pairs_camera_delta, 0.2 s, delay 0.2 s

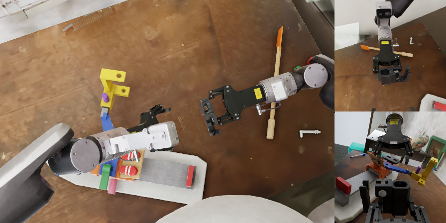R 106 -5 862, -95 31 -2, -31 -95 -1, 46. L 3 34 806, 67 -18 72, 26 97 1, 65. Camera 979, 0 -28 -96

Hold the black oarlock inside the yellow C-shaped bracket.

R: position x=+0 y=+0 z=+0 rotation rx=+0.0 ry=+0.1 rz=+0.0 grip=-45 | L: position x=-4 y=-8 z=-16 rotation rx=-2.8 ry=-0.2 rz=-4.6 grip=-29
